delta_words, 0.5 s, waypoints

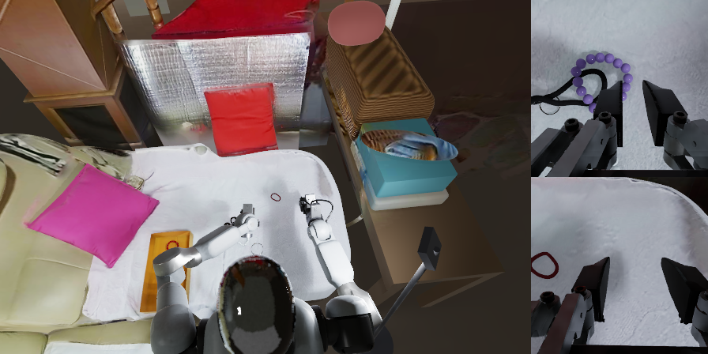R 174 1305 772, -8 50 86, 100 0 10, 44. L -107 1391 667, 2 90 44, 100 -1 -4, 19. Camera 1433, -2 82 57, 100 3 0

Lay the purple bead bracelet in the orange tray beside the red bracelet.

R right 0 open 1 L left 2 down 29 away 9 tipaway 0 open 1
